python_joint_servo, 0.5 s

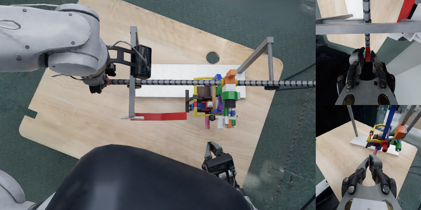R joints -29 -24 -38 -119 -30 34 -35, 276 -121 171, 72 62 -32, 65 -76 0, 0. L joints -53 -40 41 -124 -18 -9 -70, 309 198 372, 0 -1 -100, -93 -36 0, 15. Camera 193 9 1092, 15 6 -99, 37 -93 0
right.servo_j([-0.508, -0.421, -0.668, -2.084, -0.520, 0.597, -0.619])
right.gripper.move(0.000)
left.servo_j([-0.917, -0.695, 0.709, -2.160, -0.312, -0.151, -1.223])
left.gripper.move(0.015)

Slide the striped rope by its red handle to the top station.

left.servo_j([-0.975, -0.628, 0.775, -2.197, -0.287, -0.184, -1.238])
left.gripper.move(0.000)
